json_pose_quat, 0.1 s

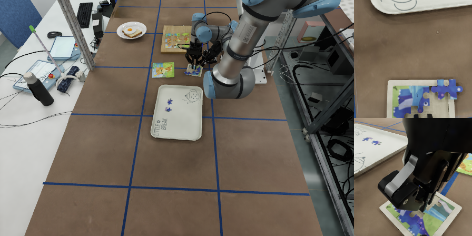R 247 -23 18, 64 42 -64, 55 -84 0, 0. L 303 10 27, 3 18 -98, 98 -19 0, 15. Camera 375 1115 984, 3 -59 -81, -100 -3 -1
{"right": {"position": [0.247, -0.023, 0.018], "rotation": [0.120, -0.869, -0.260, -0.404], "gripper": 0.000}, "left": {"position": [0.303, 0.010, 0.027], "rotation": [0.057, -0.767, -0.635, -0.069], "gripper": 0.015}}

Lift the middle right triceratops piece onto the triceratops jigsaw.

{"left": {"position": [0.301, 0.012, 0.019], "rotation": [0.054, -0.772, -0.629, -0.067]}}
